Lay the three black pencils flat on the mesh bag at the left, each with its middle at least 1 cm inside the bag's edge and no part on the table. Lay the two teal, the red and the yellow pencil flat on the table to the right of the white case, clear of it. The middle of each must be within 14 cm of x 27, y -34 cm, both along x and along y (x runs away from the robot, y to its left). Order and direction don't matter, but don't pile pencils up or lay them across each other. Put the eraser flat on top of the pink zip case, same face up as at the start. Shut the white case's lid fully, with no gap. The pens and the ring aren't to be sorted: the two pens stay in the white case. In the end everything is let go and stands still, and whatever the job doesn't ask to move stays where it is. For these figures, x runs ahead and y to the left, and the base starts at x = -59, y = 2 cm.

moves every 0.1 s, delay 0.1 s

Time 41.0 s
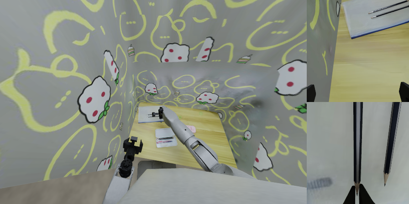C554 R530723357500598521492479598004e574643250 L471680286504559580598515484089e456625136 E500553

R498501502
hold
hold
hold
hold
hold
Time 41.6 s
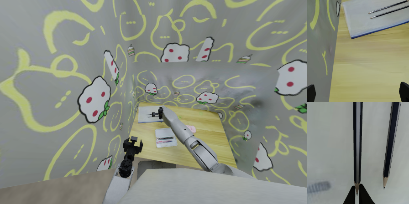C554 R529723358500598521492479598004e574643251 L471680286504559580598515484089e456625136 E500553

hold
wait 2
R500500499501500500514
R500500499500500500506
hold
hold
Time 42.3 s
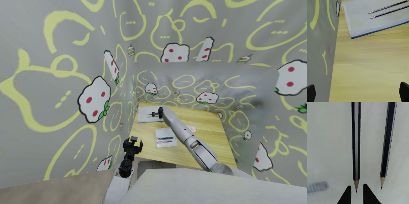C554 R529723358499598521492479597009e574643251 L471680286504559580598515484089e456625136 E500553

hold
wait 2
R500491500
R500482500
R504470493
R512466484
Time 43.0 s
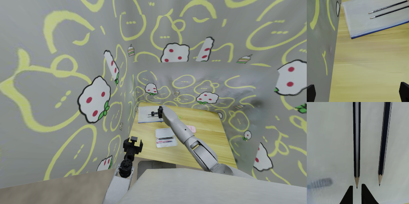C554 R527718357498598520492480598009e576644249 L471680286504559580598515484089e456625136 E500553

R521467469499500499500
R526471457
R527473451498499498500
R526473450
R522478447498499499500
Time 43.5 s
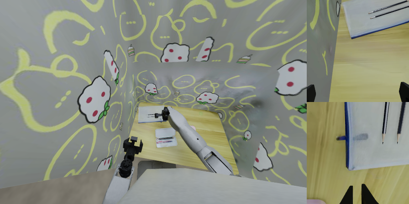C554 R538699338499598518492482598009e593647234 L471680286504559580598515484089e456625136 E500553

R518484443497500499500
R514497439497500499500
R513505438497499499500
R520516441496499499500
R527523445496499499500
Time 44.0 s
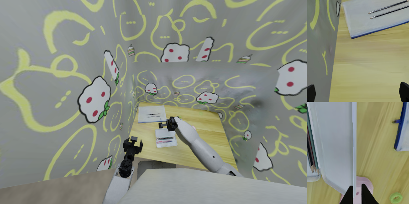C554 R545696310499599513490487599009e608646215 L471680286504559580598515484089e456625136 E500553

R531527456496500499500
R532527464497500499500
R526523473498499499500e521489477
R522520478e518490483
R515518488
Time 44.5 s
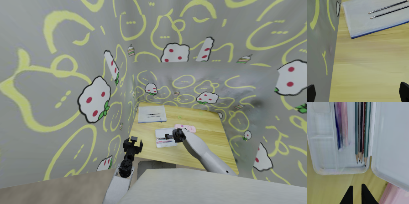C554 R559708294500600509490492599009e618643200 L471680286504559580598515484089e456625136 E500553

R509518494499500500500
R503516499
R498512503
R495508504
R496505505
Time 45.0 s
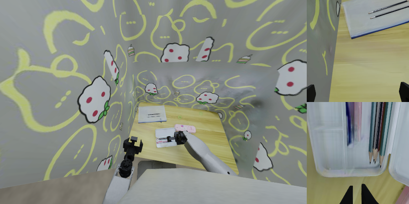C554 R562715293501600507490493599009e619642199 L471680286504559580598515484089e456625136 E500553

R497503504
R497503503
R497502502
R497501501
R498500501
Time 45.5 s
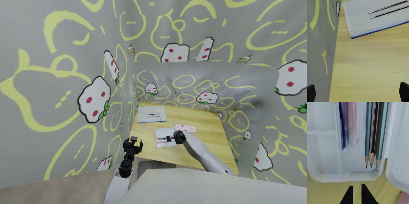C554 R562716294501600507490493599009e618643200 L471680286504559580598515484089e456625136 E500553

hold
hold
R497506504
R496512507
R497509505
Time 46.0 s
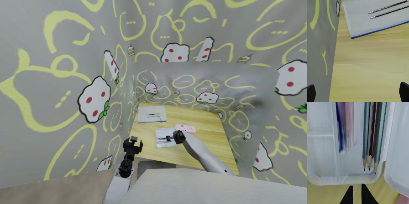C554 R561719296501600508490492599009e617643200 L471680286504559580598515484089e456625136 E500553

R496506504
R497507505
R497505504
R498504503
R499505503
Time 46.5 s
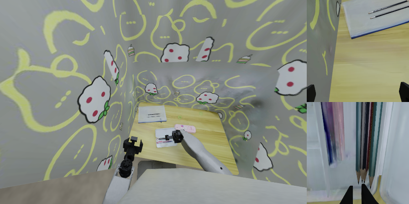C554 R559721297500600508490493599009e614644202 L471680286504559580598515484089e456625136 E500553

R498505503
R498504502
R496503500
R494502499
R493502499
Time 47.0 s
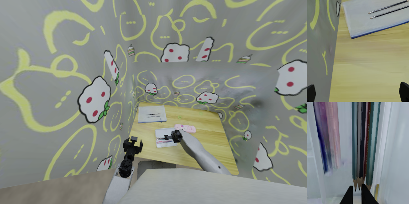C554 R558723298500600507490493599009e613645203 L471680286504559580598515484089e456625136 E500553

R496501500
hold
hold
hold
hold
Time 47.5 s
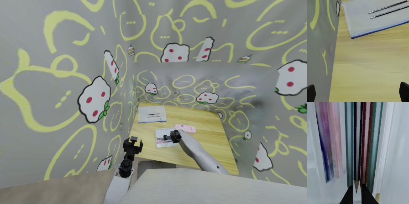C554 R556724297500600507490493599009e612645203 L471680286504559580598515484089e456625136 E500553

R501500500500500499495
R500500500500500499495
hold
hold
hold
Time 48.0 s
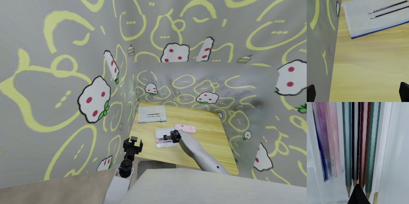C554 R556724298501600508490492599000e612645203 L471680286504559580598515484089e456625136 E500553

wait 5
R504498498501500501510
R507497497501500501510
R508498496501500500507
R508499496
R508499496502500500500
R508499496
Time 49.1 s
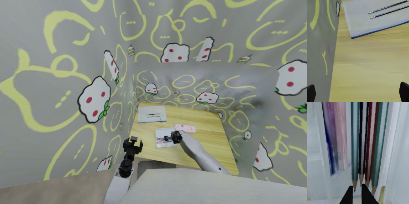C554 R558723296500600509490491599009e613645201 L471680286504559580598515484089e456625136 E500553

R508501494
R504501496
hold
hold
hold
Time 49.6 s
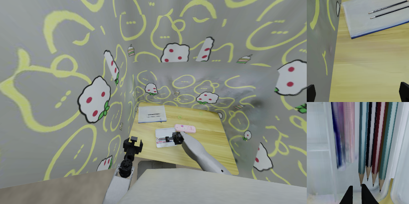C554 R560723295500599510490490599009e615644199 L471680286504559580598515484089e456625136 E500553

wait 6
R499502501
R498505502501501500500
R496506503
R495505500
R492504499
R493502500
R495501500
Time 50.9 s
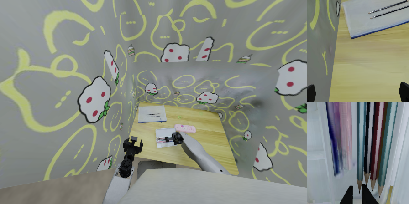C554 R559725295500599511491489599009e614644199 L471680286504559580598515484089e456625136 E500553

R498500501
hold
hold
hold
R499500500500500500495
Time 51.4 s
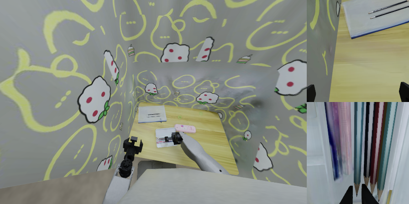C554 R559725295500599511491489599009e613645199 L471680286504559580598515484089e456625136 E500553

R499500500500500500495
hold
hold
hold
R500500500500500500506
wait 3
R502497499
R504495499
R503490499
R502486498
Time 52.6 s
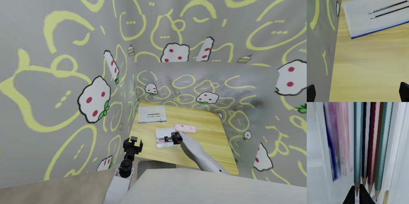C554 R558723296500599511491489599005e614644199 L471680286504559580598515484089e456625136 E500553

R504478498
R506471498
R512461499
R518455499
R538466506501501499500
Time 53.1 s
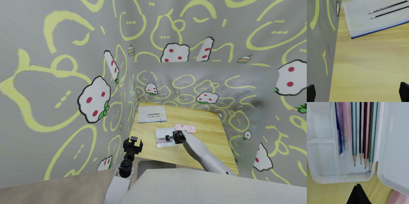C554 R561707295500599511491489599000e620641199 L471680286504559580598515484089e456625136 E500553

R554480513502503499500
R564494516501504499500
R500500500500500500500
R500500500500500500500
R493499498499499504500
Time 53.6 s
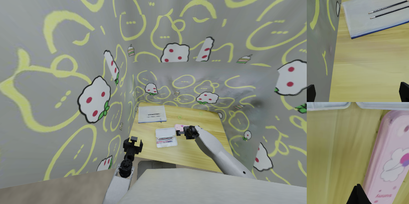C554 R573702299499599512494488599000e630636199 L471680286504559580598515484089e456625136 E500553

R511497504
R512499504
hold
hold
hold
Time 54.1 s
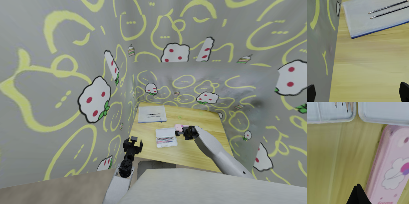C554 R578701301500599513495487599000e629637198 L471680286504559580598515484089e456625136 E500553

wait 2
R490507493500499500511
R479514486501498500511
R471519478500498500507
R478515481
R483514488
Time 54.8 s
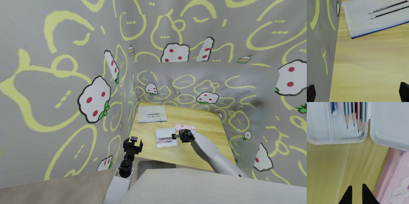C554 R569706295499599514492486599011e626638196 L471680286504559580598515484089e456625136 E500553

R486514493501499500500
R485515492
R486513491
R488510492
R493507496
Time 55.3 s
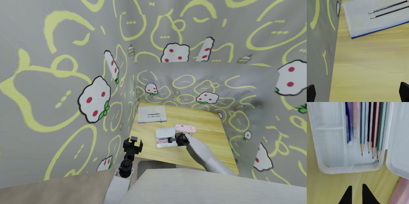C554 R562713291499599514491485599011e621640193 L471680286504559580598515484089e456625136 E500553

R497507500
R499507502
R499507503
R498506504
R498506505
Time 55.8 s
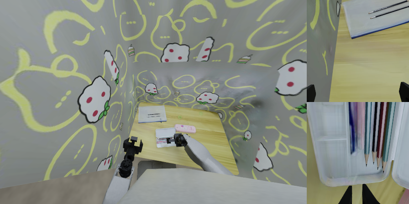C554 R561716291499599514492486599011e619641194 L471680286504559580598515484089e456625136 E500553

R498507504
R498505503
R499502501
hold
hold
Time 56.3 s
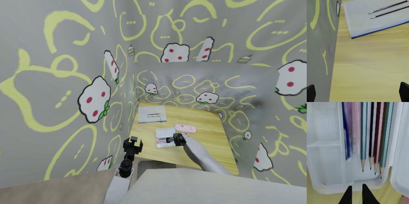C554 R560718292499599514492486599011e617643195 L471680286504559580598515484089e456625136 E500553

hold
R498505502498498499500
R496511503496498499500
R496512505496499500500
R496509506497499500500
R497506503
R497505502
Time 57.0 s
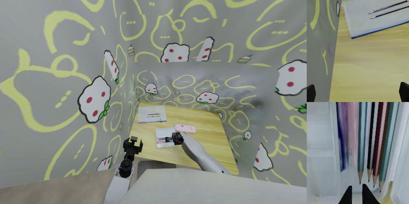C554 R559723294500600510489490599011e615644199 L471680286504559580598515484089e456625136 E500553

R498504501
R498505500
R495504500
R493503500
R492502500
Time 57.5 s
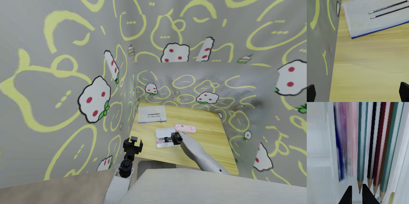C554 R557725294500600509489491599011e613645200 L471680286504559580598515484089e456625136 E500553

R493501500
R497500500
hold
hold
hold
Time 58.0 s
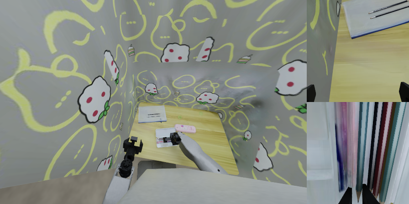C554 R555725294500600509488491599011e612645200 L471680286504559580598515484089e456625136 E500553

R500500500500501500495
R500500501500501500495
R500500500500500500495
R500500500500500500495
R500500500500500500495
R500500500500500500495
R500500500500500500506
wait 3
R502497501
R503494502
R503490501
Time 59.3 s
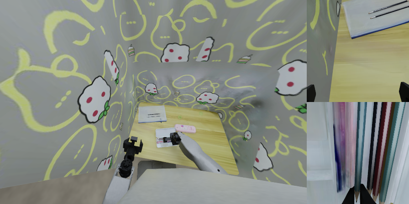C554 R555725294500600509489491599006e613645200 L471680286504559580598515484089e456625136 E500553

R502485501
R505477500
R506471499
R512461498
R517455496
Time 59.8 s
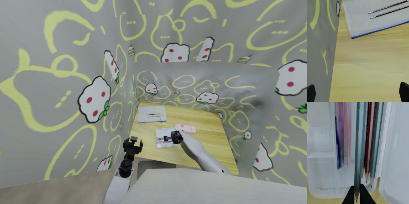C554 R556712294499600509489491599006e618643200 L471680286504559580598515484089e456625136 E500553

R537467504501502499500
R553482513502504499500
R564495517502504499500
R563500516501503499500
R561503515501503499500
